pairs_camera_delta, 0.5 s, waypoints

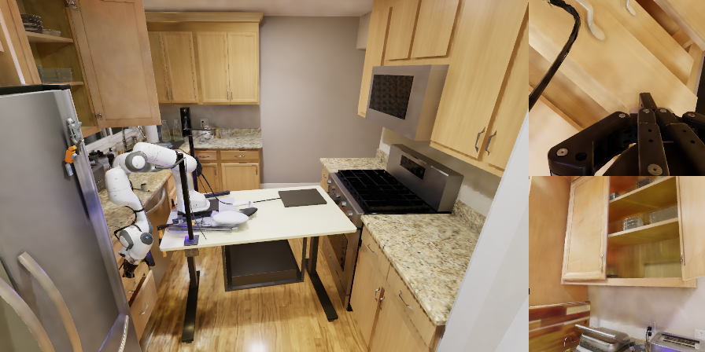R -806 574 1483, -55 72 41, 51 69 -51, 0. Camera 893, 0 -92 -38

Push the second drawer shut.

position x=-33 y=+39 z=+9 rotation rx=-1.2 ry=-1.3 rz=+4.0
